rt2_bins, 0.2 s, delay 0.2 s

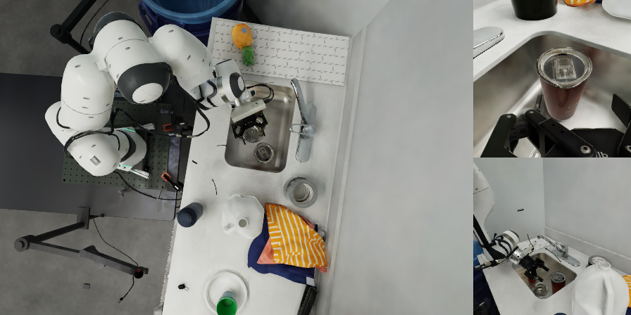R 522 74 -2, 40 -75 -52, -88 -47 -1, 87. Camera 468 -71 1131, -2 6 -100, 100 7 -1

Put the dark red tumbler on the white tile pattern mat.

0 128 128 123 128 128 128 1
